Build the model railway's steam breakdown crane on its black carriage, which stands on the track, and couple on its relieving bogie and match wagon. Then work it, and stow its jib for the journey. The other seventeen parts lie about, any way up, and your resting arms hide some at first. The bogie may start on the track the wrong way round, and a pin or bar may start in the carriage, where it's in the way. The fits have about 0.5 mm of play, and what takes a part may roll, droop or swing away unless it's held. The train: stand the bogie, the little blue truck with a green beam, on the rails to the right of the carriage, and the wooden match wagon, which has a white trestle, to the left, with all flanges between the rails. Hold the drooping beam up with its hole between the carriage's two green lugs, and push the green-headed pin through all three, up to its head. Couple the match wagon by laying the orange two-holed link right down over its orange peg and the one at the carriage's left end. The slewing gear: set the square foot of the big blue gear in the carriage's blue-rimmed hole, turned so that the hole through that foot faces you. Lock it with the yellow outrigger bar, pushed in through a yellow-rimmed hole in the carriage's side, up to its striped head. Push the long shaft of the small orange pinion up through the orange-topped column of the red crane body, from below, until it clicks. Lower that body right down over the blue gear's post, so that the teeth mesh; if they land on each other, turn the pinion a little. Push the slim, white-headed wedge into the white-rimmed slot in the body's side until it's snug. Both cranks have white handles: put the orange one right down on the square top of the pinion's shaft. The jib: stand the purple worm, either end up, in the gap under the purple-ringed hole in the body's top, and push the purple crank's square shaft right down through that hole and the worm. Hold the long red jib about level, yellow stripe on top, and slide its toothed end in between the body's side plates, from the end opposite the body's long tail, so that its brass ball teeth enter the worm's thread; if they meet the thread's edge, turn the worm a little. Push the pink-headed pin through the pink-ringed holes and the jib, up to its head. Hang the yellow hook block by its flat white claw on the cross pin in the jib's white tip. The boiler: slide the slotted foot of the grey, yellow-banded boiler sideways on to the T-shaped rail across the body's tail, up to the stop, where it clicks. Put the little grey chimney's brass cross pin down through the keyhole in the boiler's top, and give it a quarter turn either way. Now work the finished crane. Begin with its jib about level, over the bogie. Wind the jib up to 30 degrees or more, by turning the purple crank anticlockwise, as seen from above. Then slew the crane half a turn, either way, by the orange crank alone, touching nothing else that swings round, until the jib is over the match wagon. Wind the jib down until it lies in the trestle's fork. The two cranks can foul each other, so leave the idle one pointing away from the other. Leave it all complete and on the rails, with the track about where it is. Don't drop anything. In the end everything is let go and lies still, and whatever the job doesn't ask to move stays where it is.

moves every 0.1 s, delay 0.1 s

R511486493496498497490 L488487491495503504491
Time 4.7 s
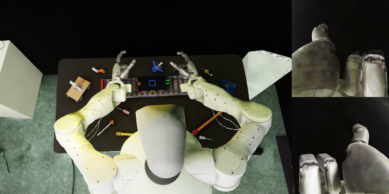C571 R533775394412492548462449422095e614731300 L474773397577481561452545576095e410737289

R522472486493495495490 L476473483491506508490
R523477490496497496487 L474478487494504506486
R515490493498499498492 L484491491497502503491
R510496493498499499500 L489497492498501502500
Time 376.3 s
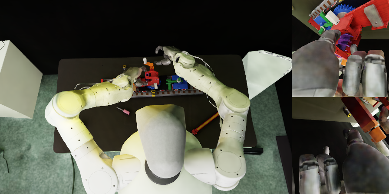C571 R511786405435575508486498401053e590732315 L493784373551586506486501599039e420696303

L496499499e501494499
L496498499e501494499
L497497499
L497499499
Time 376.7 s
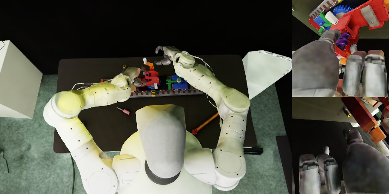C571 R511786405435575508486498401053e590732315 L491784372551586506486501599039e420695302

L497499499
L497499499
L497499499
L496499499
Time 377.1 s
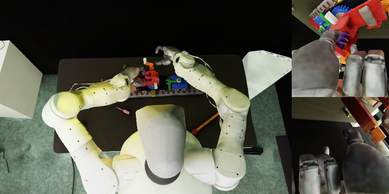C571 R511786405435575508486498401053e590732315 L490783372551586506486501599039e419694302

L496498499
L497498499
L497499499
L496499499
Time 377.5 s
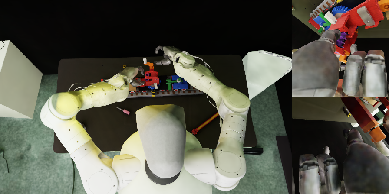C571 R511786405435575508486498401053e590732315 L489783372551586506486501599039e418694301

L498499499
hold
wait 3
R504498499499498493500
R507495499498495486500
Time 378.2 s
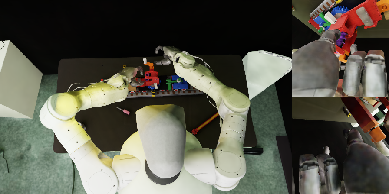C571 R511786404438578506487498401053e590731316 L488782372551586506486501599039e417693300

R510499500499495488489
R511506499499496491489
R512509498499497492500
R511508499499497492500
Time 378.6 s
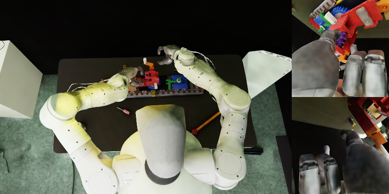C571 R516787404451587502493498400043e589727317 L488782372551586506486501599039e417693300

R507505499499498495500
R506505499500498497493
R508509499500498496493
R510511499499499495500
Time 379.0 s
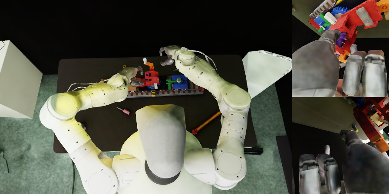C571 R519790404457590500496499400036e589727317 L488782372551586506486501599039e417693300

R510510498499498495500
R510510498499498495500
R510510499500498495500
R507508499500498496500
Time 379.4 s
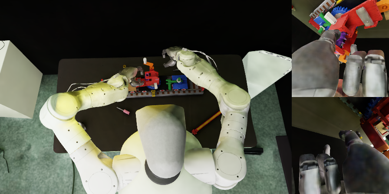C571 R523794404464593499499498400036e589726317 L488782372551586506486501599039e417693300

R507508499499499496492
R508509499499498496492
R509510499500498496500
R509511499500498495500
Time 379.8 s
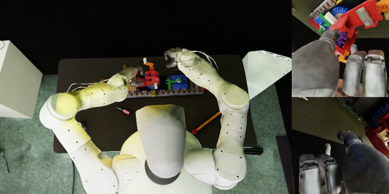C571 R527798403469595497501498400028e588727318 L488782372551586506486501599039e417693300

R509511499499498495500
R509511499499498496500
R509511499499499496500
R506507499500499497500
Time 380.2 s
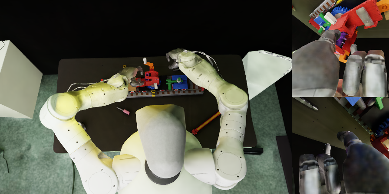C571 R531803403476597496503497400028e587727318 L488782372551586506486501599039e417693300

R506507499500498496495
R508510499499498496495
R508511499499498496500
R508510499499499495500
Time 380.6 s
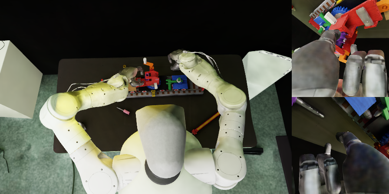C571 R534806403482598495506496400023e586728318 L488782372551586506486501599039e417693300

R507509499499499496500
R506508499500498497500
R506507499500498497500
R505506499500499497500
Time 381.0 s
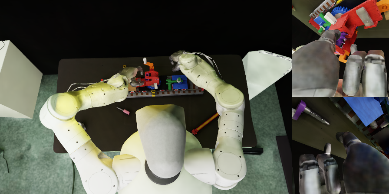C571 R537810403487599494508495400023e585728318 L488782372551586506486501599039e417693300

R504505499
R504505499499499497500
R504505500499499497500
R502504500500499497500
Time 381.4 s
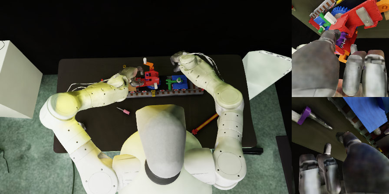C571 R538812403491599494509494401023e584729318 L488782372551586506486501599039e417693300

R503504499500499497500
R503504499
R503504500500499498500
R502503500500499498500
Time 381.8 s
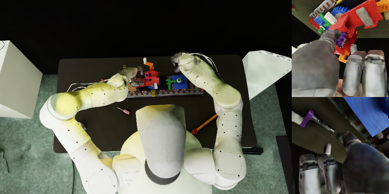C571 R540813403495600494510494401023e583729319 L488782372551586506486501599039e417693300

R502503500499499498500
R502503500
R501503499500499498500
R502503499
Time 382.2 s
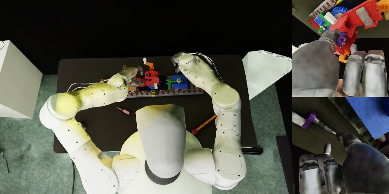C571 R541814403498600493511494401023e581729319 L488782372551586506486501599039e417693300

R502503500500499498500
R503503500
R502503500499499498500
R502503500
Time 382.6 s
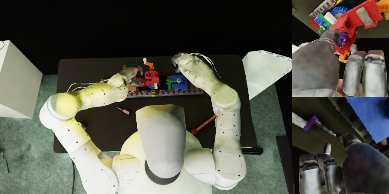C571 R542815403500600493512493401023e581730319 L488782372551586506486501599039e417693300

R501503499500499498500
R502502499
hold
hold
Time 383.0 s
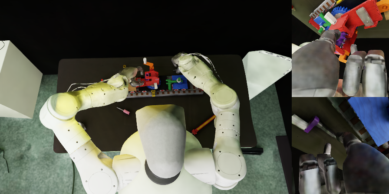C571 R542816403502600493513493401023e580730319 L488782372551586506486501599039e417693300

hold
R501501501500501500500
R502502501
R501503500500502500500
R502503500
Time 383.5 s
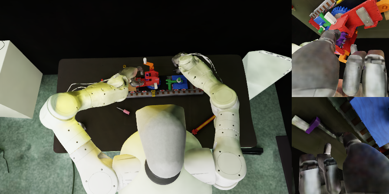C571 R543817403502600493511493401023e580730319 L488782372551586506486501599039e417693300

R502503500500501499500
R502503500
R501503500500502499500
R502503500
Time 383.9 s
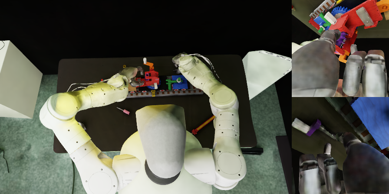C571 R544818403503600493509493401023e579731319 L488782372551586506486501599039e417693300

R502503500500502499500
R502503500
R501503500
R502503500
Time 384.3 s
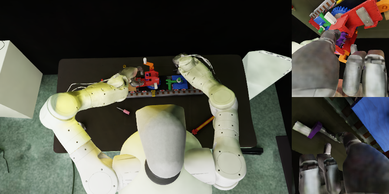C571 R544819403504600493507493400023e579732319 L488782372551586506486501599039e417693300

R502503500
R502503500
R501502500
R501502500500500500496
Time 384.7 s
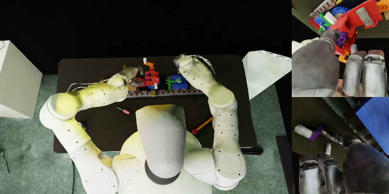C571 R545820403504600493507493400023e578732318 L488782372551586506486501599039e417693300

R502503500
R502504500
R502503500
R501502500
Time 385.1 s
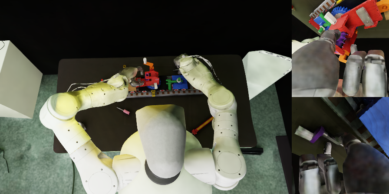C571 R546821403504600493507493400019e578733318 L488782372551586506486501599039e417693300

R502502500
R502503500
R502503500
hold
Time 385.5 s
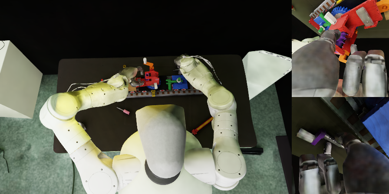C571 R547822403504600493507493400019e578733318 L488782372551586506486501599039e417693300

hold
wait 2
R500500500500500500493
R500500500500500500493
hold
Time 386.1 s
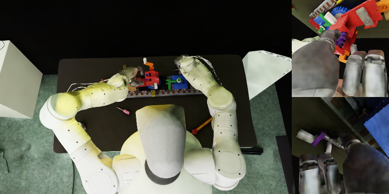C571 R547822403504600493507493400011e578734318 L488782372551586506486501599039e417693300

hold
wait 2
R500501500
R500502500
R500503500500500500489
